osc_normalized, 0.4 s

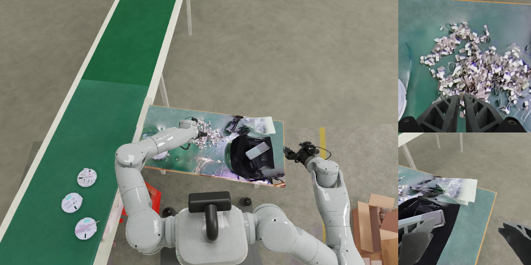R 389 -442 219, 80 15 -58, 16 -99 -3, 79. L 559 29 79, 41 -17 -90, -23 -97 8, 4. Camera -105 27 1299, 49 -1 -87, -5 -100 -2

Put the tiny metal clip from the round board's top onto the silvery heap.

[0.000, 0.000, 0.000, 0.000, 0.000, 0.000, -1.00, 0.053, -0.149, -0.105, -0.008, -0.025, 0.036, 1.00]
